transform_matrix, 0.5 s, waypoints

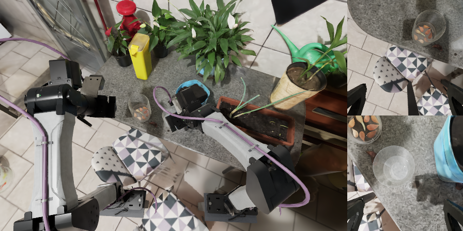R 333 -4 147, 41 29 -86, 56 -83 -1, 90. L 276 271 307, 45 -1 -90, -1 -100 1, 90. Camera -15 14 832, 46 1 -89, 4 -100 1
right matrix: 0.721 0.556 0.413 0.333 0.476 -0.831 0.288 -0.004 0.503 -0.011 -0.864 0.147; gripper: 0.090
left matrix: 0.895 -0.006 0.445 0.276 -0.002 -1.000 -0.011 0.271 0.445 0.009 -0.895 0.307; gripper: 0.090

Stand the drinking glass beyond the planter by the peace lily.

right matrix: 0.688 0.589 0.424 0.341 0.504 -0.808 0.305 0.019 0.522 0.004 -0.853 0.121
